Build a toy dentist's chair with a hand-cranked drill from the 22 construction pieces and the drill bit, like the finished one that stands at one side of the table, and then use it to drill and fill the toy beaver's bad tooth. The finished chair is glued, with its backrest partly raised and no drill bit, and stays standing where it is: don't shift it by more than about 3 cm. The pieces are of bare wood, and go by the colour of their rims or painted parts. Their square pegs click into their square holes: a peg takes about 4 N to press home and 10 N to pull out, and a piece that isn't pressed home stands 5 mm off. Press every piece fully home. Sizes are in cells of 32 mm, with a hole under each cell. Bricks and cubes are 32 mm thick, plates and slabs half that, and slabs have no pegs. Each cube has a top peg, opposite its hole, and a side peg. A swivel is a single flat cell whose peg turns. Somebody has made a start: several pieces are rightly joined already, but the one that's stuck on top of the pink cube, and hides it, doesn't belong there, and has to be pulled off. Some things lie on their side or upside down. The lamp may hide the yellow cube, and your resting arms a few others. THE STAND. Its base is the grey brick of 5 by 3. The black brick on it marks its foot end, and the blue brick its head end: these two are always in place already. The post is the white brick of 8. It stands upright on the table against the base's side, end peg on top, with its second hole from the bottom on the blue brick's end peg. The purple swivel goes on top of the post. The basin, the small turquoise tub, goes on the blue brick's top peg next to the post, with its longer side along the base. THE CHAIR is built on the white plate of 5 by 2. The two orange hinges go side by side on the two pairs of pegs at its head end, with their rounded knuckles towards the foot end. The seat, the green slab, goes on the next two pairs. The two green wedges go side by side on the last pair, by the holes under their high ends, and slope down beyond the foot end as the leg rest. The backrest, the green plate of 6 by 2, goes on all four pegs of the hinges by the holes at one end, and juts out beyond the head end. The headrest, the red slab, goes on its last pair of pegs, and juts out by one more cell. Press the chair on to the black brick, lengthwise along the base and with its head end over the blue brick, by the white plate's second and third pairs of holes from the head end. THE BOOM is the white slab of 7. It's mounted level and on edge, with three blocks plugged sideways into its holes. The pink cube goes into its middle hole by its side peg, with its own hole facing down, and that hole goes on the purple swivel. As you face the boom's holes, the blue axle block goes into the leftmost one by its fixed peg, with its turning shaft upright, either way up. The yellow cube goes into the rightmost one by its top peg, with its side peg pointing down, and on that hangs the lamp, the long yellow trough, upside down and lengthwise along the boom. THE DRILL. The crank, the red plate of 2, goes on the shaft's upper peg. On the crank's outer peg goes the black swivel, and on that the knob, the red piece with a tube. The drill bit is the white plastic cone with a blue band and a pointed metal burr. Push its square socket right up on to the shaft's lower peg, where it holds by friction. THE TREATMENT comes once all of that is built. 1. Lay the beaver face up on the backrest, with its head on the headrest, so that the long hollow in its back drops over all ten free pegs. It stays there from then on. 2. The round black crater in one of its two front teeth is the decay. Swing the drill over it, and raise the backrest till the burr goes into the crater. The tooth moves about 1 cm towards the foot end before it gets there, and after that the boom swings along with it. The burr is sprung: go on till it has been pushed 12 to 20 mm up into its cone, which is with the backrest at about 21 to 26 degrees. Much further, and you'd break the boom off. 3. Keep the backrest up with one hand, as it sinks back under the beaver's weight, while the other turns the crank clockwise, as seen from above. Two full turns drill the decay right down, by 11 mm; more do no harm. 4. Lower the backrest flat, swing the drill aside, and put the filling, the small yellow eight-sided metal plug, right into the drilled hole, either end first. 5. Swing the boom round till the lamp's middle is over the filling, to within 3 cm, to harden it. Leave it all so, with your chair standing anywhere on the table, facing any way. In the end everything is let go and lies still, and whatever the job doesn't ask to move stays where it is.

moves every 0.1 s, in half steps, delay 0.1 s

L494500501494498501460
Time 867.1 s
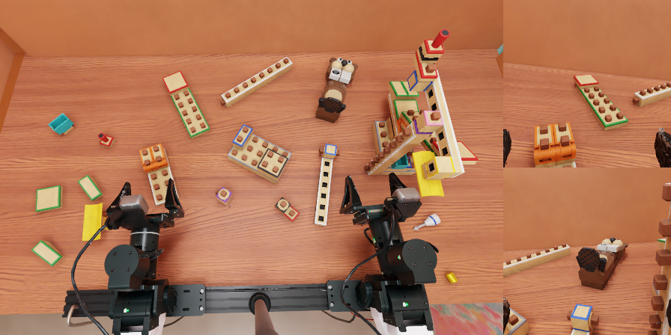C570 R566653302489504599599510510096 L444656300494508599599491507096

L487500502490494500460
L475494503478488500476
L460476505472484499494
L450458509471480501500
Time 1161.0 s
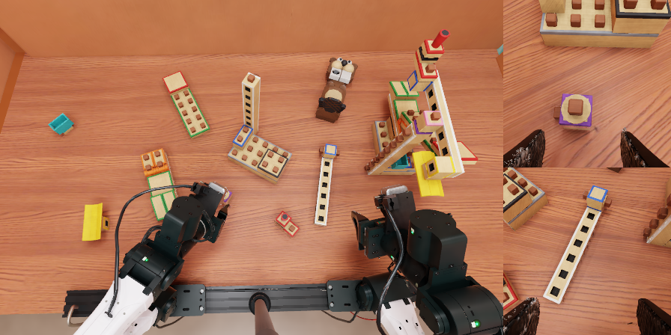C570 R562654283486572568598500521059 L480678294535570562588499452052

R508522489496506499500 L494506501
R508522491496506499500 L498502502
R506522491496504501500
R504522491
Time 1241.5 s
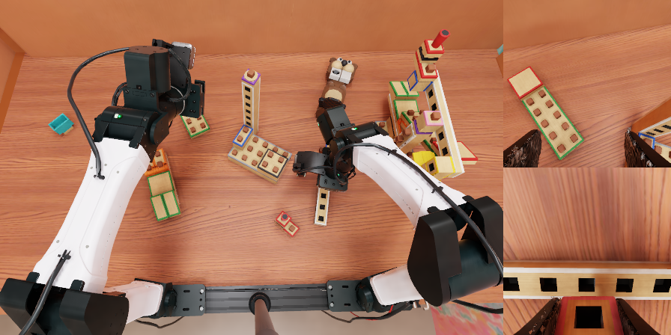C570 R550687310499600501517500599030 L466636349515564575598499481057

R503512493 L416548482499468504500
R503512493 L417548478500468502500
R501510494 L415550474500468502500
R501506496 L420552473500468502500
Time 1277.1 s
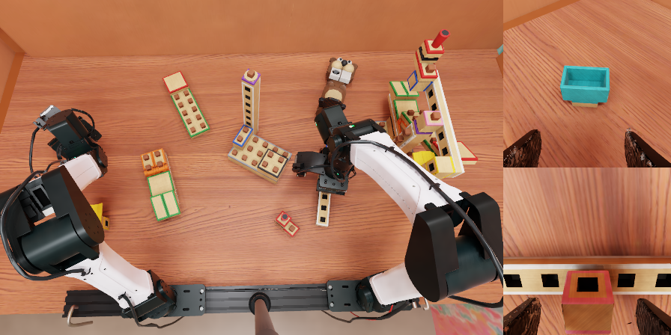C570 R551687309503600498518502598047 L373682345434551554563500578057

R504488499504500501465
R506488499504500501470
R507488497504500501470
R509488498504500501470
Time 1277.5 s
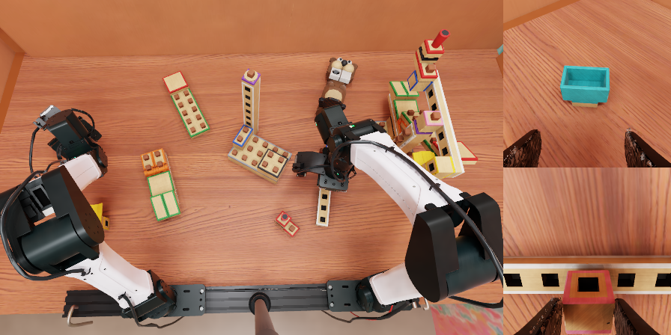C570 R551687309503600498518502598030 L373682345434551554563500578057

R511488498
R513490496
R511492496
R509494496
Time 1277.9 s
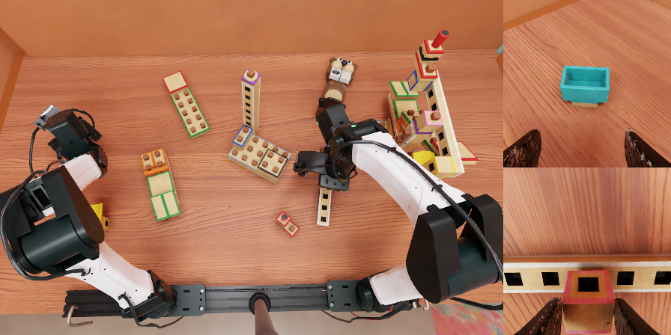C570 R552686310503600498518501598030 L373682345434551554563500578057

R507496495
R507496493
R507496493
R507496493
R507496493
R507496493
R507496493
R508498491
R506500491
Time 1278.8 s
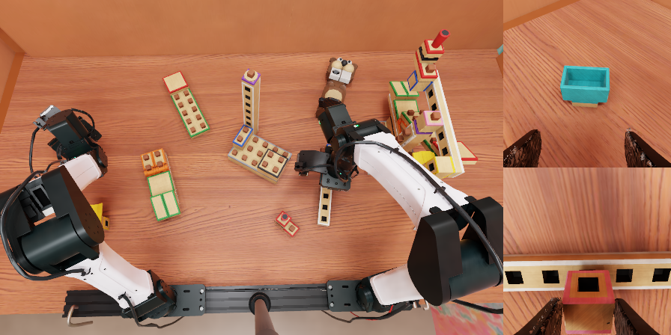C570 R552685310503600499518500598030 L373682345434551554563500578057

R503502493
R503504494
R503504494
R503504494
R503502496
R503502496
R501502496
R501502496
R501502496
R501502496
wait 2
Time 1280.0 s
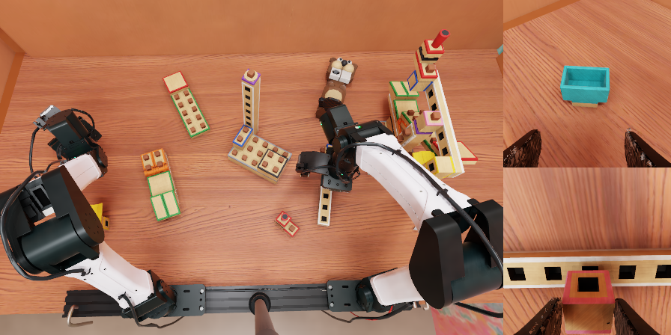C570 R553685309503600499518500598030 L373682345434551554563500578057

hold
R500506498
R500512498
R500516500
R500522500
R501528492494500499490
R503536486490500498490
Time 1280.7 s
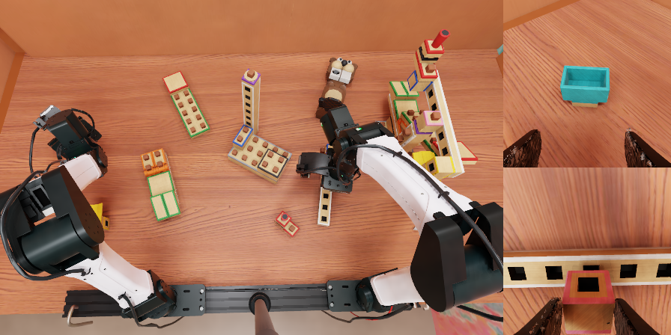C570 R553685309503600500518499598030 L373682345434551554563500578057

R504542480486500497490
R505548474482500497490
R506556469480500496490
R509560465478500496490
R506560467478500496490
R504558468478500496490
R504558468478500496490
R504558466478500496490
R507558465478500496490
R509558465478500496490
R510558467476500496490
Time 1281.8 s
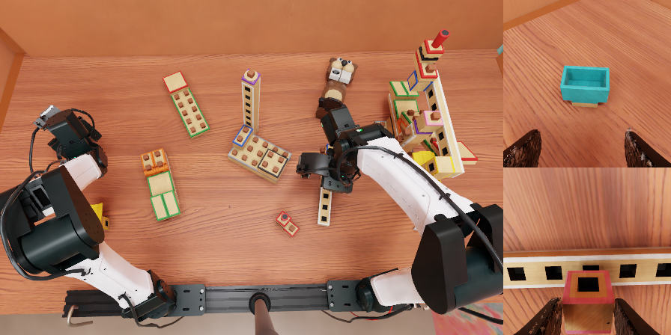C570 R553685309502600501518498598030 L373682345434551554563500578057

R510558469476500496490
R507558473476500496490
R506558471476500496490
R508558467478500496490
R508558467478500496490
R506556469478500496490
R506558469476500496490
R506558469476500496490
R508558469476500496490
R508558469478500496490
R506558469478500496490
R506558469476500496490
R504542476482500497490
R503524484488500498490
R502512490494500499490
R501496496498500500490
R500478498
R499460504496500499490
R495462515
R491470529509500504490
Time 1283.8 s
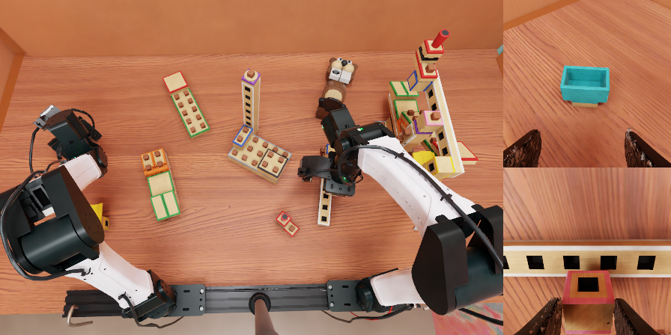C570 R554683306504600496518503598030 L373682345434551554563500578057

R494484521507500503490
R495486517506500503490
R495486517
R495486517506500503490
R495486517506500503490
R495486517506500503490
R495486517506502503490
R495486517506502503490
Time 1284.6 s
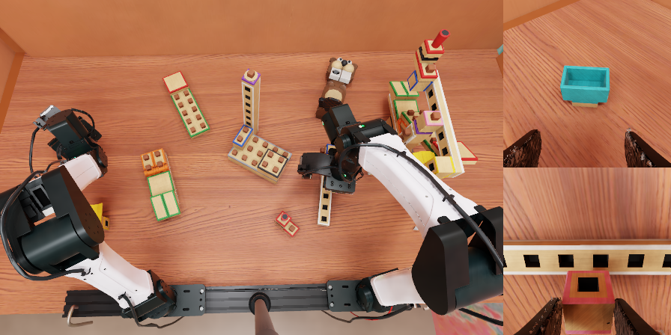C570 R553682307503600497517502598030 L373682345434551554563500578057

R495488515
R495490513
R495490513
R496490511
R496490511
R496490511
R496490511
R496490511
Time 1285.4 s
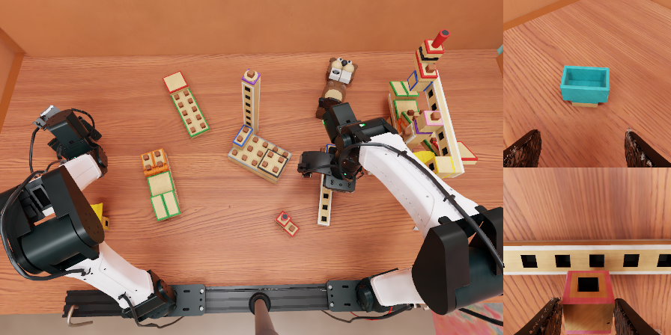C570 R553681308503600498517501598030 L373682345434551554563500578057

R496494509
R497496506
hold
hold
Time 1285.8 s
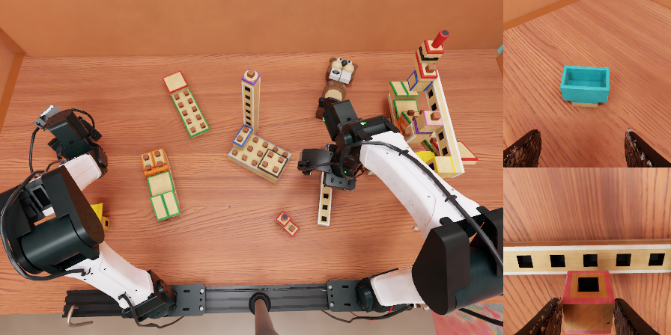C570 R553680309503600500518500598030 L373682345434551554563500578057

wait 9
R500506500
R502512500
R502516498
R505520497
R505524495
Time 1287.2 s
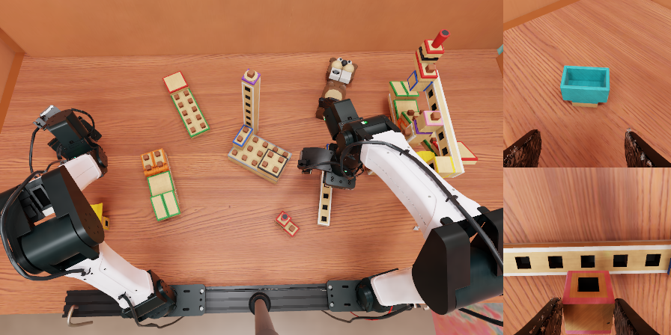C570 R553680310502600500518499598030 L373682345434551554563500578057

R506528491
R507532487494498497490
R507536485493498497490
R507534485493498497490
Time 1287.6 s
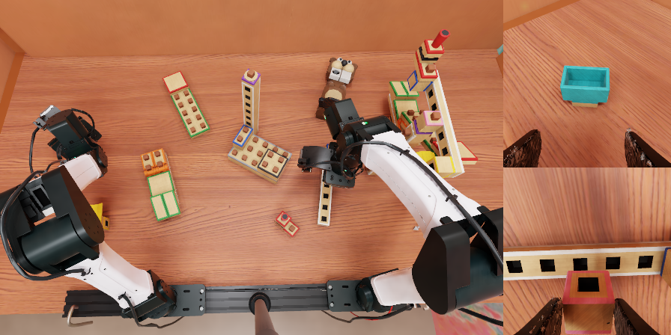C570 R553681311501600503518497598030 L373682345434551554563500578057

R507532485493498497490
R507528483493498497490
R507526483493498497490
R507524485493498497490
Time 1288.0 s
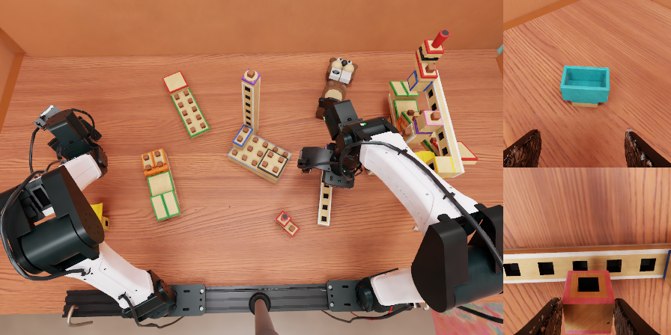C570 R553682311501600502518498598030 L373682345434551554563500578057

R507524485493498497490
R507524485493498497490
R507522485493498497490
R507522485494498497490
R507522485494498497490
R507522485493498497490
R507522485493498497490
R507522485494498497490
R507526483494498497490
R510530479494498497490
R510528478493498497490
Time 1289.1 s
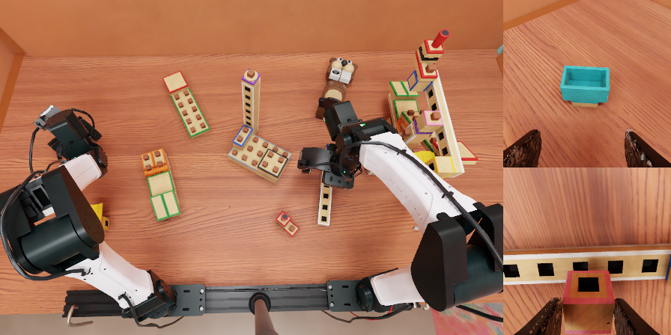C570 R553683311501600502519498598030 L373682345434551554563500578057

R508524479494498497490
R507520483494498497490
R504512489494496497490
R501506492494496497490
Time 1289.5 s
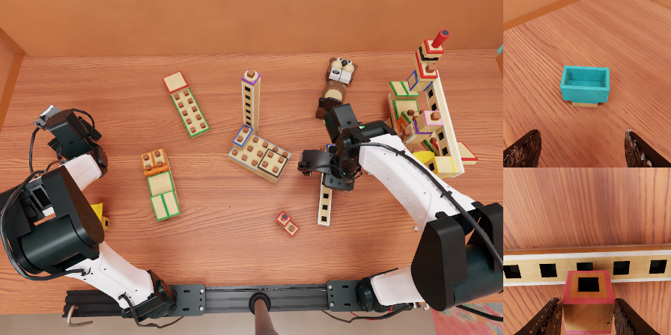C570 R553685310502600501519499598030 L373682345434551554563500578057

R501506494
R500506498
R500506500
R500508498
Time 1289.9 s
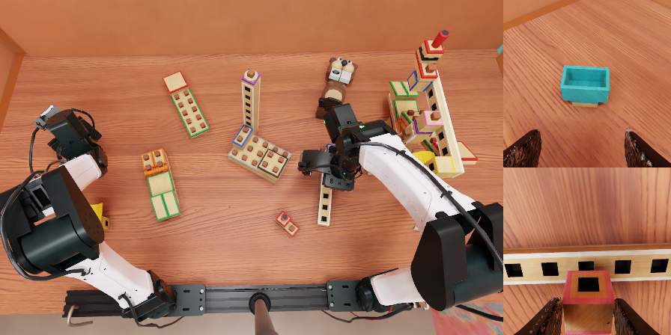C570 R554684310502600500519499598030 L373682345434551554563500578057

R500508498
R500508498
R500508498
R500508498
R500506498
hold
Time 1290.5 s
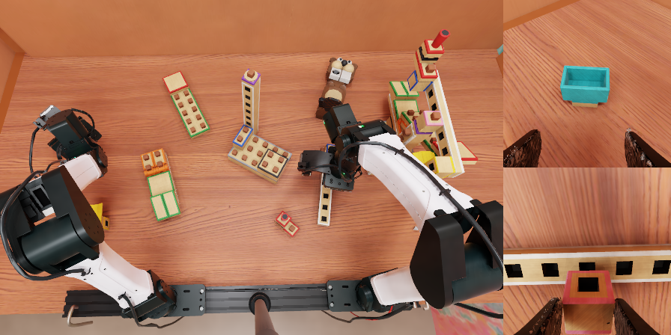C570 R554685310502600499519500598030 L373682345434551554563500578057

hold
hold
R502506500
R502510498
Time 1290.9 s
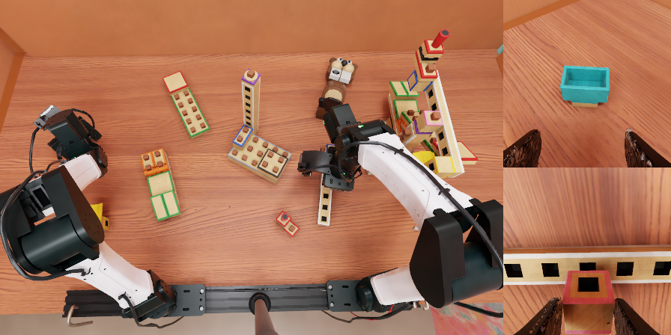C570 R554685310502600499518500598030 L373682345434551554563500578057

R503514496
R503520496
R506526491496502499490
R508534479490502498490
R507540471486500497490
R509548465482500497490
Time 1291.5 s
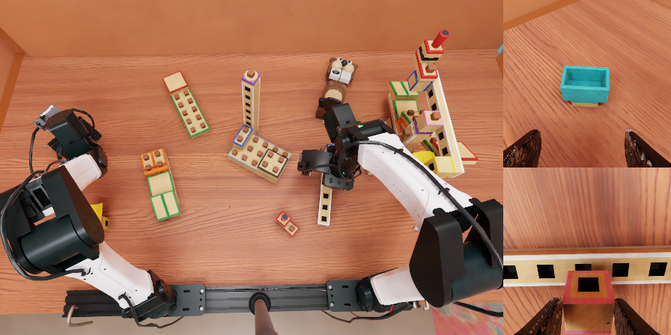C570 R554685310502600500518499598030 L373682345434551554563500578057

R510554459480500496490
R511562451476500496490
R512568445475500493490
R512570445473502493490
R513572443473502493490
R512570445472502495490
R510568445474502495490
R513568443475502493490
R515568442475502493490
R517568444475502493490
R518568446473502493490
R516568448473502493490
R514566450472502495490
R512566447473500493490
R512566445473500493490
R512568445473500493490
R514566446473502493490
R514566446473502493490
R514568446473502493490
R514568446473502493490
R514566446473502493490
R514566446473502493490
R514566446473502493490
R512554456478502496490
R511542465482502497490
R507530473486500497490
R504524478488500498490
R501514486492500499490
R499502496496500499490
R501492496
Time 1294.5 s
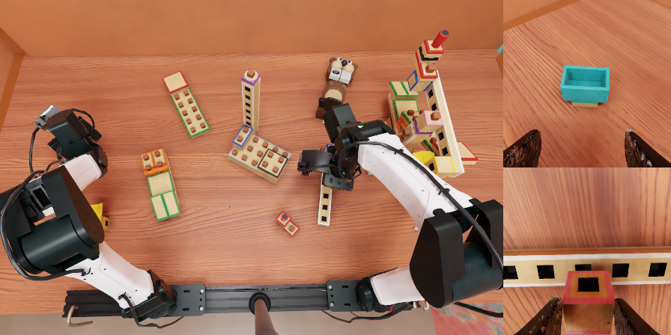C570 R554685310502600501517499598030 L373682345434551554563500578057

R501482494
R502472498
R502464502
R499472504
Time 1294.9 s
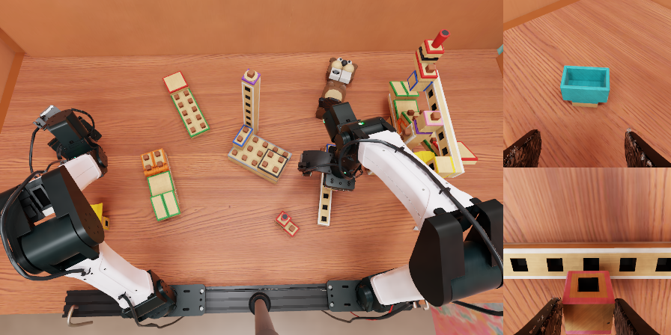C570 R554683309503600497517503598030 L373682345434551554563500578057

R499478506508502501490
R499482504508502501490
R499484504506502501490
R499484504506502501490
R499484504506502501490
R499484504506502501490
R499484504506502501490
R499486504506502501490
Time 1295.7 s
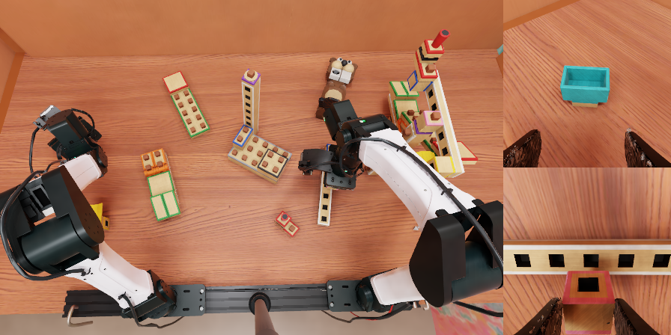C570 R554682309503600497517502598030 L373682345434551554563500578057

R500490502
R500496500
hold
hold
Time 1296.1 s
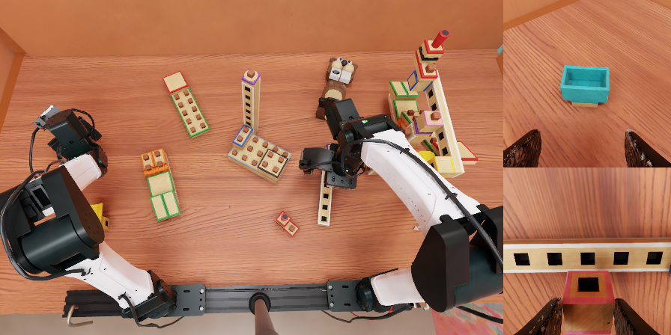C570 R554680310502600499517501599030 L373682345434551554563500578057

hold
hold
hold
hold
hold
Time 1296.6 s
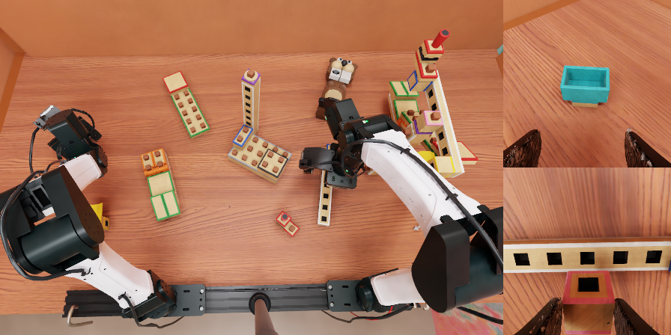C570 R554680310503600499518500598030 L373682345434551554563500578057

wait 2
R500506500
R500510500
R500514498
R501518496
R501522494
R502528490
R502530488
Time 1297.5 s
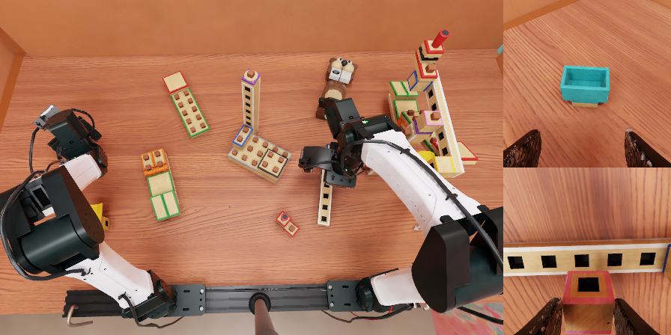C570 R553681311502600501518498598030 L373682345434551554563500578057

R503532486494500499490
R505530487494500499490
R505528487492500499490
R502524488492500499490
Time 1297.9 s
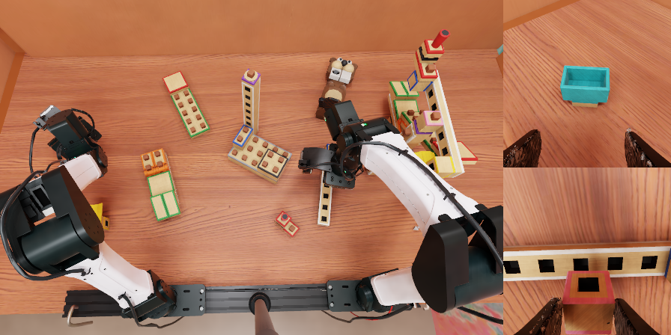C570 R553682311502600502518498598030 L373682345434551554563500578057

R502524488492498499490
R502524488492498499490
R502522488492498499490
R502524488492498499490
R502524488492498499490
R502524488492498499490
R502524488492498499490
R503528484492498499490
R503530482492500499490
R503524486
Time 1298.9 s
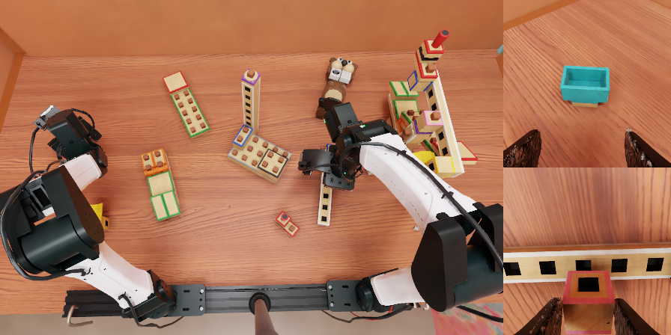C570 R554684310502600501518499598030 L373682345434551554563500578057

R501516492
R501512494
R501506496
R500500500
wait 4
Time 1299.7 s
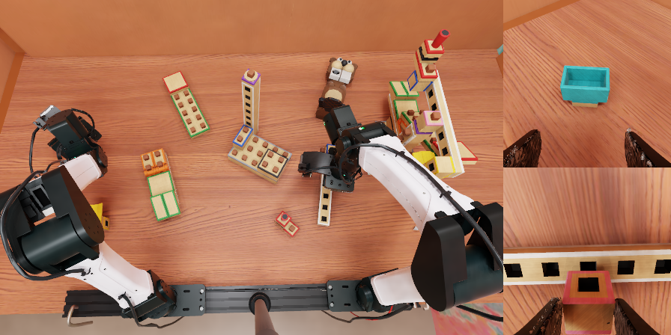C570 R554685309502600500518499598030 L373682345434551554563500578057

hold
hold
hold
hold
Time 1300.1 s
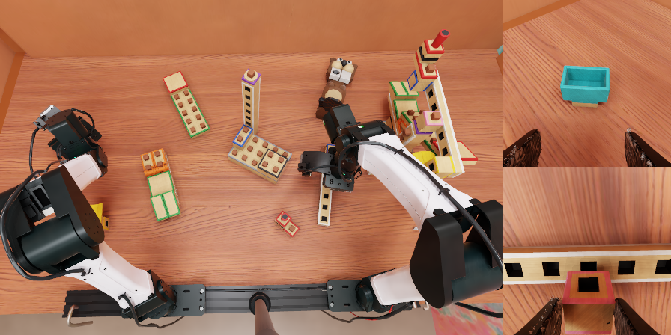C570 R554685309503600499518500598030 L373682345434551554563500578057

R498504500
R498510500
R498514500
R500520500
R501526492496500499490
R503534482492500499490
R505540474488500498490
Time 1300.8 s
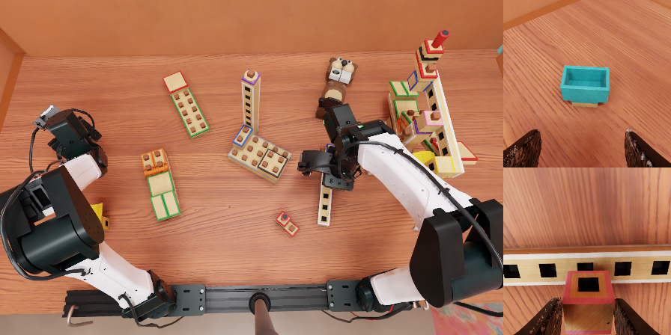C570 R554685310502600500518500598030 L373682345434551554563500578057

R508548467484500497490
R509554461480500496490
R510560455478500496490
R512566449474500495490
R512570447472500495490
R513572441472498495490
R514578437469498494490
R514580435469498494490
R512580435469500494490
R510580435469500494490
R513580433469500494490
R517580432469500492490
R518580434469500492490
R520580437469500494490
R518580438469500494490
R513580439469498494490
R514580437469500492490
R514580435469500492490
R514580435469500494490
R516580436469500494490
R516580436469500492490
R514580435469500492490
R514580435469500492490
R516580436469500492490
R516580436469500492490
R516580436469500492490
R514564446472500495490
R510550457478500496490
R508536469484500497490
R504522478490500498490
R503514484492500499490
R499502496496500499490
R501492496
R501482496
R500470498502500500490
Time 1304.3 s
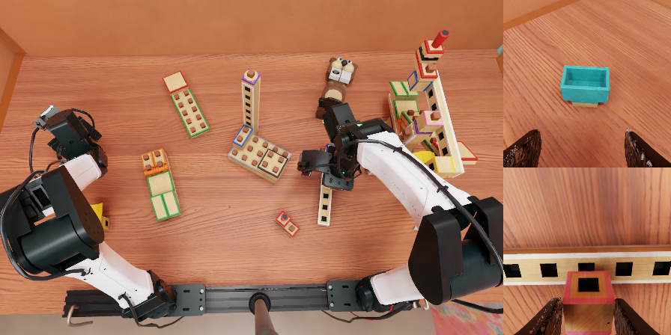C570 R554685309503600497518502598030 L373682345434551554563500578057

R499460506508500501490
R498466510510500502490
R498470510510500502490
R499474508510500502490
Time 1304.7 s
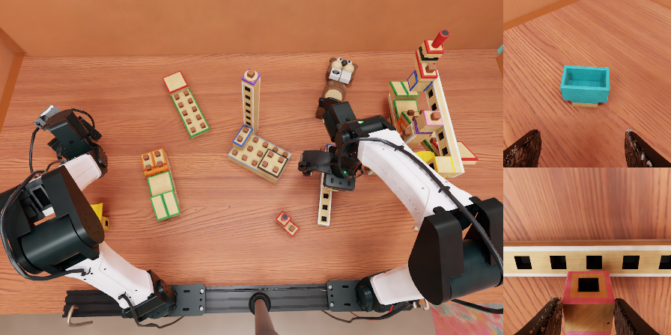C570 R554683309504600495518504598030 L373682345434551554563500578057

R499476508510500502490
R499476508510500502490
R499476508510500502490
R499476508510500502490
R499476508510500502490
R499476508510500502490
R499480508508500501490
